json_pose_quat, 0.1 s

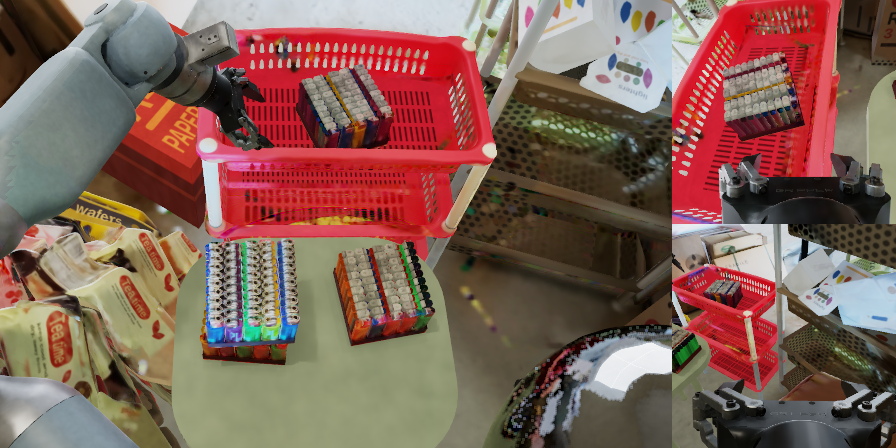R 300 -568 872, 69 41 -60, 50 -86 -2, 104. L 638 160 686, 26 -53 -81, -96 -18 -20, 76. Camera 3 184 1500, 49 -13 -86, -6 -99 11
{"right": {"position": [0.300, -0.568, 0.872], "rotation": [0.123, -0.864, -0.229, -0.432], "gripper": 0.104}, "left": {"position": [0.638, 0.160, 0.686], "rotation": [0.118, 0.712, -0.630, 0.288], "gripper": 0.076}}

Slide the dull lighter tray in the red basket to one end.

{"left": {"position": [0.660, 0.146, 0.684], "rotation": [0.110, 0.699, -0.648, 0.281], "gripper": 0.075}}
